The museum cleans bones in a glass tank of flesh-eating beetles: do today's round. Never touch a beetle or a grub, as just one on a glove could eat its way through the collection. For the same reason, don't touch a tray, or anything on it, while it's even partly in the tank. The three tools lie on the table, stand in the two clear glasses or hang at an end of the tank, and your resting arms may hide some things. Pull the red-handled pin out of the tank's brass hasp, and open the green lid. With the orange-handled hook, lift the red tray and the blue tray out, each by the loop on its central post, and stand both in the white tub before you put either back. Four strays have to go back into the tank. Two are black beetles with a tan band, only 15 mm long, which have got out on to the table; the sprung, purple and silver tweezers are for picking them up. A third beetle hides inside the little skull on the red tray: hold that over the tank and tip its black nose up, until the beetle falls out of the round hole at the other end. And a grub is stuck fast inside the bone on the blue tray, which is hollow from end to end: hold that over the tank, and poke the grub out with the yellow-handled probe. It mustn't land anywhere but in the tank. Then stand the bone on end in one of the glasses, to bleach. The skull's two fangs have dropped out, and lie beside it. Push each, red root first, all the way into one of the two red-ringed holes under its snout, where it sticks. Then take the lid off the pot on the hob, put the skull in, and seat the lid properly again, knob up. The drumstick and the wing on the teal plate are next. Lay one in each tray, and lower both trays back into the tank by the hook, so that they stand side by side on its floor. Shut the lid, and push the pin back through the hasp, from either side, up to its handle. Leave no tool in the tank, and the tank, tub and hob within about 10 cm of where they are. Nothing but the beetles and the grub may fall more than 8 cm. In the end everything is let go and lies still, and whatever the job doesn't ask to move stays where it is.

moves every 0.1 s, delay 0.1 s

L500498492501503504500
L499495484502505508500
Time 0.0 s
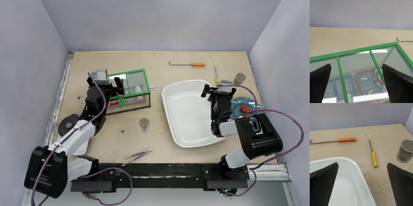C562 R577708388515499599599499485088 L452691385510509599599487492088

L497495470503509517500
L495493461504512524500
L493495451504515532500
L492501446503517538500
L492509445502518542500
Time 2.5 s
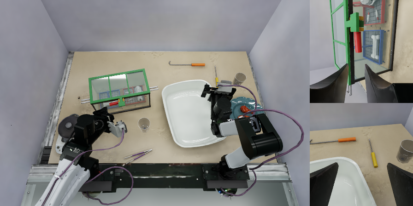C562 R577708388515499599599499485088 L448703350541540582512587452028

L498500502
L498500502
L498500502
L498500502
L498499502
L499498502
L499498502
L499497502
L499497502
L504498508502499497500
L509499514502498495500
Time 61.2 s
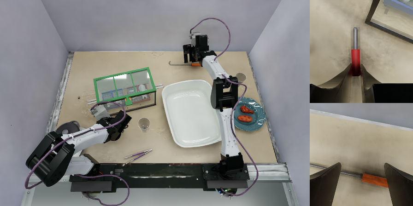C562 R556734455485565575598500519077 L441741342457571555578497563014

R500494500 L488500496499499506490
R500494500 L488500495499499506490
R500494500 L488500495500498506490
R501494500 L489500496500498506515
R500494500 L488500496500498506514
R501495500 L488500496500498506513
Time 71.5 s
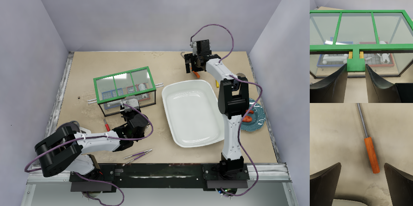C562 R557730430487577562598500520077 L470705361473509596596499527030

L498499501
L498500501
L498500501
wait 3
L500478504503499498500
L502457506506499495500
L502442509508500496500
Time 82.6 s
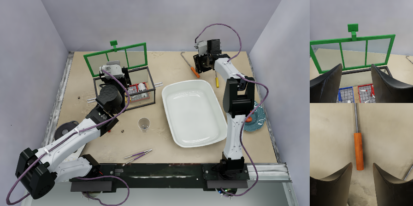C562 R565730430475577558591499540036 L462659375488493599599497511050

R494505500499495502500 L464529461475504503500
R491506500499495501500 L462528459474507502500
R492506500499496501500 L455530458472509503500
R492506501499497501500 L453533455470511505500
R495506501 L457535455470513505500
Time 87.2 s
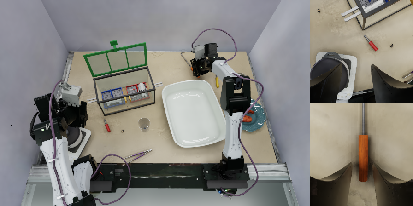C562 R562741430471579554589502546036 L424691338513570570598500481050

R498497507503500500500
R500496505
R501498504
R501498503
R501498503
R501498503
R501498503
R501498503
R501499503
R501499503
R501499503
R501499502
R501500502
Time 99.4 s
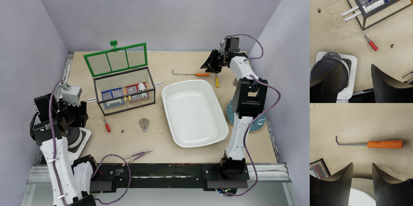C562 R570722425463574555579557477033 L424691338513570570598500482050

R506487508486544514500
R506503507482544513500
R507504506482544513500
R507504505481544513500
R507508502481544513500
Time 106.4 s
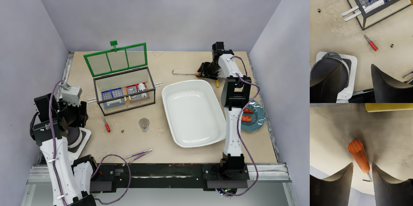C562 R568743428484596523479519404027 L424691338513570570598500482050

R501498500500500500478
R501498500500500500484
R501498500500500500484
R501498500500500499484
R501498500
R501498500
R501498500
R501498500
R501498500
R500498500
R500498500
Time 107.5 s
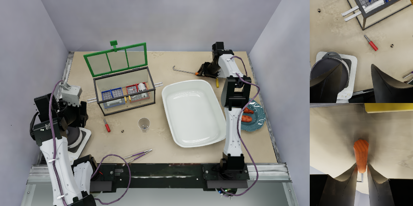C562 R568744428484596523479519404016 L424691338513570570598500482050

R500497500
R500497500
R500498500
R500498500
R500498500
R500498500
R500473501503500500490
R500448502506500500490
R497434499507499499490
R494422499510497498490
R484424490514492494490
R474435481516486490490
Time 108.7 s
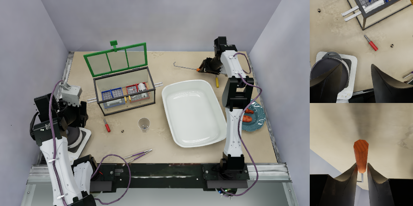C562 R568733428485596525479522405016 L424691338513570570598500482050

R464437472518481486490
R460432475523478484490
R461426481527478483490
R464422483529478482490
R466421484530478482490
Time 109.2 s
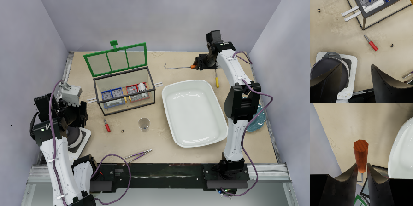C562 R553706414491590542508543410016 L424691338513570570598500482050

R466423483529478481490
R467420481529479481490
R467415479529479481490
R466416478529479481490
R465414477530478481490
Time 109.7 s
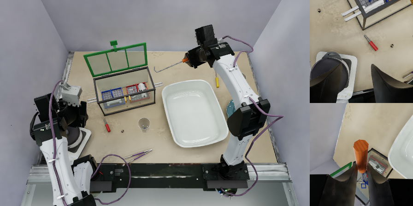C562 R539681405491577563540561432016 L424691338513570570598500482050

R462431476528477479490
R460449475526476477490
R459467475525476476490
R457476477526475476490
R456484477526475475490
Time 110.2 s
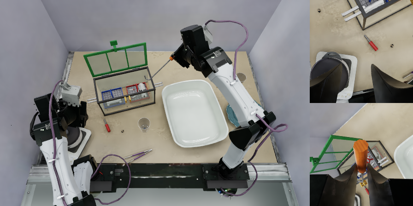C562 R520659390481558579575560474016 L424691338513570570598500482050

R455483478526475476490
R453481479527475477490
R452481478527475478490
R450489480526475477490
R448497482524476476490
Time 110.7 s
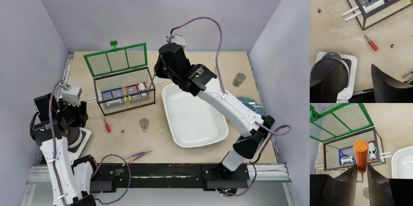C562 R502660376467548581592534518016 L424691338513570570598500482050

R454489486523479481490
R458481490522483486490
R468483497517488491490
R475484501514492494490
R483484505511496499490
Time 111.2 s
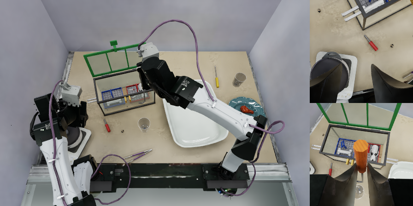C562 R488659367454541579588506548016 L424691338513570570598500482050

R488485507508499502490
R491492506505500502490
R493498504502500500490
R493498504
R493497504
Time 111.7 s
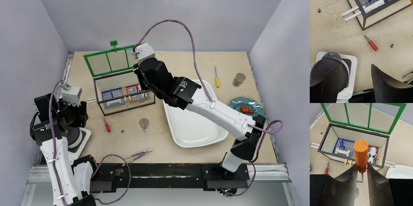C562 R487658367453540579586500551016 L424691338513570570598500482050

R492497504
R492496505502500502490
R492496505502500503490
R492496505502500503490
R491496505502501503490
R491496505502501503490
R491496505502501503490
R492496505502501503490
R492495505502501503490
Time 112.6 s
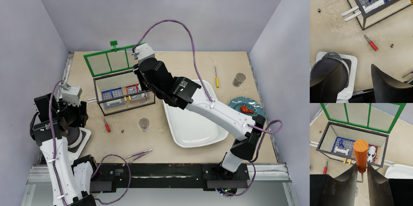C562 R487658367454541579586499551016 L424691338513570570598500482050

R492495504502500503490
R493494504503500503490
R494493504503500503490
R494493504503500503490
R493493503502501504490
R493493503502501504490
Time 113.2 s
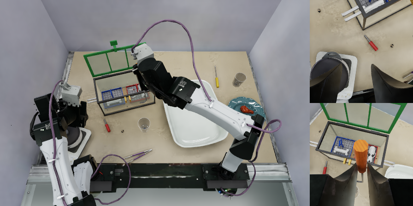C562 R486659367454541579586498551016 L424691338513570570598500482050

R494493504502501504490
R494493504502501504490
R494493504502501504490
R494493504502501504490
R494493504502501504490
R494494504502501504490
R495495503502501503490
R496496502
R497497501
R498497501
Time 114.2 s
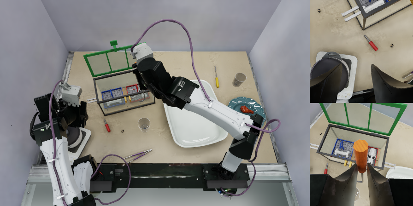C562 R485658367454539579586499551016 L424691338513570570598500482050

R498497501
R498497501
R491496503505500503490
R484496505509500505490
R470492509516500507490
R461492513521500508490
R457495515524501508490
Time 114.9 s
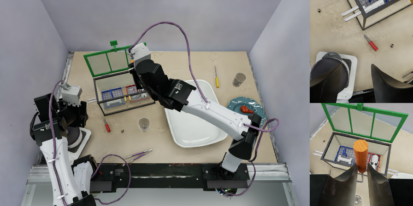C562 R480655368452530582586499551016 L424691338513570570598500482050

R458499517525501509490
R463508516524501509490
R467512515524501510490
R472520512522501510490
R475526509520501509490
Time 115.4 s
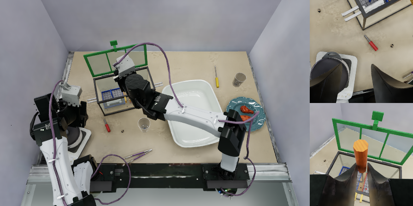C562 R466660373450507586586494550016 L424691338513570570598500482050

R484533505515500507490
R492536502511500506490
R499537500507500505490
R502537499505499505490
R501532498504499503490
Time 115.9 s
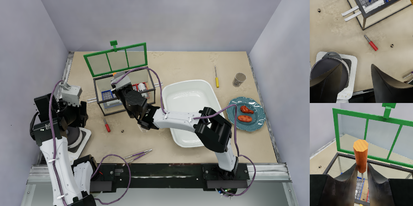C562 R460678376451491587587491548016 L424691338513570570598500482050

R501527498503499502490
R499510499503499502490
R498496500503499503490
R499494499
R499496499
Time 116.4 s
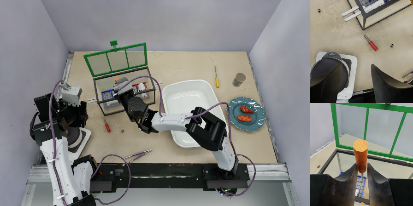C562 R460684376452488587588493547016 L424691338513570570598500482050

R499497499
R498498499
R498498499
R498498499
R498498499
R498498499
R498498499
R498498499
R498499499
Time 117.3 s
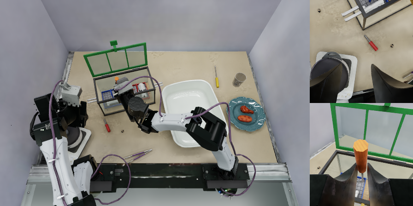C562 R460683376453487587588493547016 L424691338513570570598500482050

hold
hold
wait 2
R493501497
R487500495500498499490
R481500493
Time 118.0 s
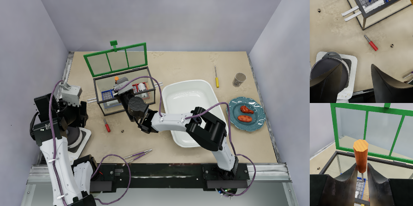C562 R459683376453486587588493547016 L424691338513570570598500482050

R480501492
R483503494499500497490
R487506496498501496490
R494507499498502496490
R500506501498503497490
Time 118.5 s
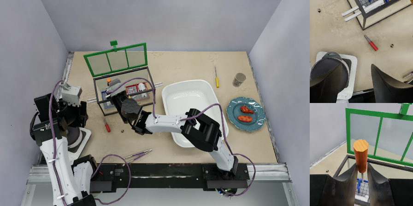C562 R451681373450484585586494550016 L424691338513570570598500482050

R503506501498503498490
R503506502498502498490
R502506501498502498490
R502506501498502498490
R502506501498502498490
R502505501498502498490
R501505501498501498490
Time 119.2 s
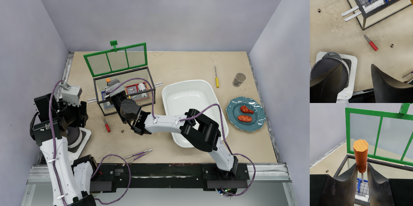C562 R451681373451484586587494549016 L424691338513570570598500482050

R501506501498501497490
R501506501498501497490
R501506501498501497490
R502506501498501498490
R502505501498501498490
R502505501498502498490
R507489503498501501490
R511472505498501504490
R511460504500500505490
R511448503501499508490
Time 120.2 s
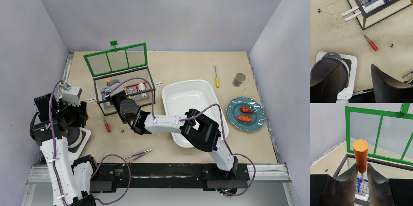C562 R451681373451485586587493549016 L424691338513570570598500482050

R512442500501498508490
R514441500501498507490
R517437499501498507490
R519432499502499508490
R519426499502499508490
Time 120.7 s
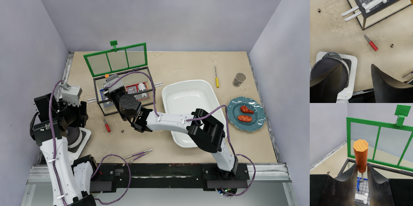C562 R452672372450486585586493550016 L424691338513570570598500482050

R518422499502499508490
R517416500501499507490
R517412500501499506490
R511424502499499503490
R505440504498499499490
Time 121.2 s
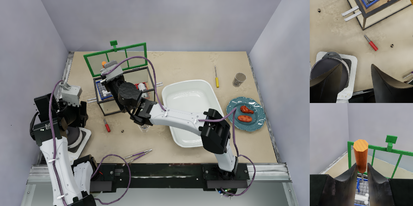C562 R453651372450483585587495550016 L424691338513570570598500482050

R518439499498499501490
R531438495499500502490
R541468494
R552484492498501500490
R570486488
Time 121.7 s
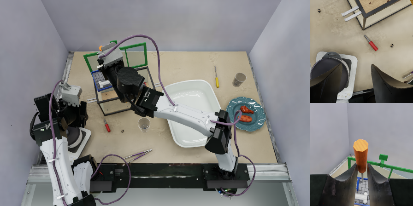C562 R457634371450484585586495550016 L424691338513570570598500482050

R579485485500502504490
R583482484502502507490
R583478483503502509490
R581482483502501508490
R578488484501501506490
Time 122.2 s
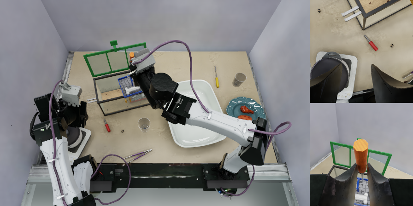C562 R484636366452488587588492547016 L424691338513570570598500482050

R577492484501501505490
R575499483500500503490
R573503483499500502490
R572505483
R570510485499500501490
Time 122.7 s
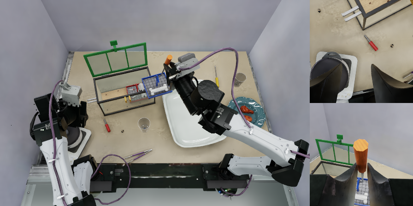C562 R511633361455484588589494544016 L424691338513570570598500482050

R569516488
R562526497500499500490
R556532504500498501490
R543545513500497500490
R532551517500494500490
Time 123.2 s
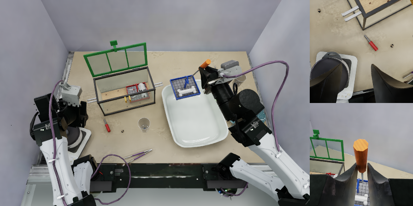C562 R545638360463482591593494536016 L424691338513570570598500482050

R517550514501492501490
R508542508504491503490
R497536500506491505490
R494530495508493506490
R496529495509496506490
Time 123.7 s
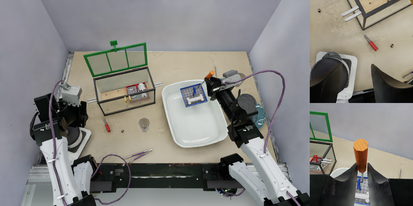C562 R553664366461491592592493539016 L424691338513570570598500482050

R499530497508499506490
R501522499508501506490
R502515499508501505490
R502511499507501505490
R502512498505501504490
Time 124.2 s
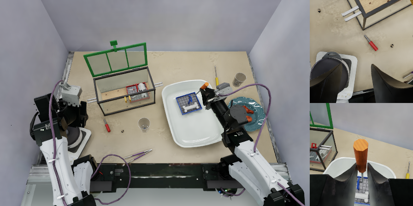C562 R553681366459491591591494541016 L424691338513570570598500482050

R502518498502501503490
R502526498498501502490
R502528498497501502490
R502526497497501502490
R502517497
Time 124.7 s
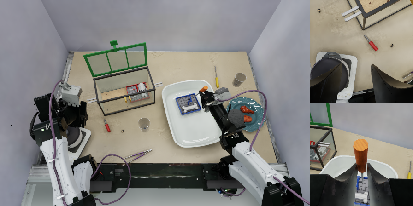C562 R553687366459489590591494541016 L424691338513570570598500482050

R502512497
R500504499500500501490
R498495500503499500490
R498495500
R499495499
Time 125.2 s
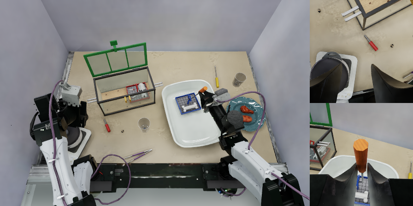C562 R552687366459487590591494541016 L424691338513570570598500482050

R499496499
R500496499
R500496499
R500497499
R500497499
R500497499
R500497499
R500497499
R500497499
R500498499
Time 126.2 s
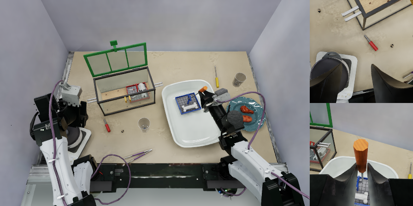C562 R552687366459486590591493541016 L424691338513570570598500482050

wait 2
R508501501498500501490
R517503502497500502490
R523501504498500502490
R525501505498500502490
R518502503497498502490
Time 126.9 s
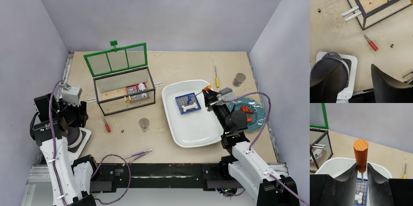C562 R556685367460485590592492539016 L424691338513570570598500482050

R514502502497497502490
R506501501498496501490
R500501501499496500490
R497500500500497500490
hold
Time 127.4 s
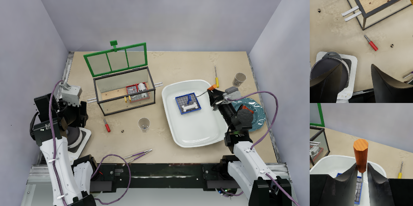C562 R562686368458486590591492541016 L424691338513570570598500482050

R501499501
R502500501
R502500501
R502501502
R502501502
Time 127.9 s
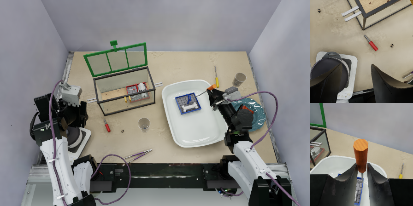C562 R562685368457485589591492542016 L424691338513570570598500482050

R502501502
R502501501
R502501501
R502501501
R502501501
R502501501
R506493501496502503490
R509485501494504504490
R502469500494503502490
R495461499493502500490
R479473504485501497490
R466489509477501495490
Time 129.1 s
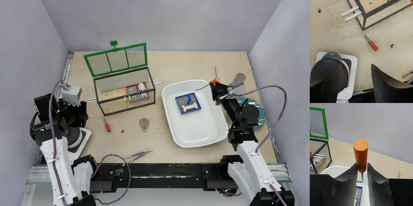C562 R560669367457481588590491542016 L424691338513570570598500482050

R451502514469502493490
R445512518463504491490
R445516518461507488490
R449515516463509486490
R460517512466510486490
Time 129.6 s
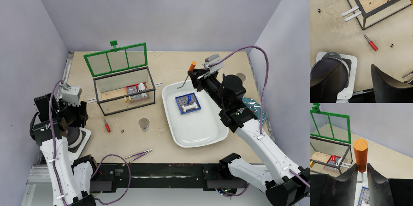C562 R533657372448506585585498552016 L424691338513570570598500482050

R467514508470509487490
R481518504476508489490
R489521501480507490490
R501523496485506492490
R506519495489505494490
